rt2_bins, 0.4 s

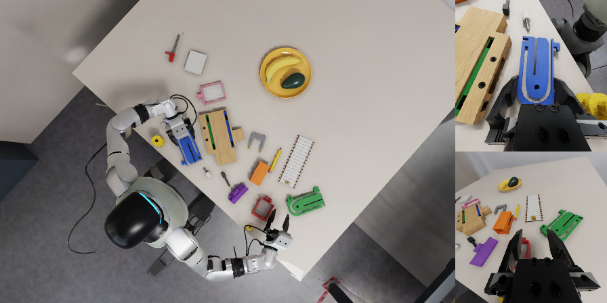R 277 -327 89, 87 39 -31, 36 -92 -15, 46. L 216 117 14, -28 -70 -65, -93 36 1, 65. Camera 266 -65 1327, 3 3 -100, 71 -70 0

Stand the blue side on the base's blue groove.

0 131 164 139 134 149 156 116 128 128 144 128 127 129 183
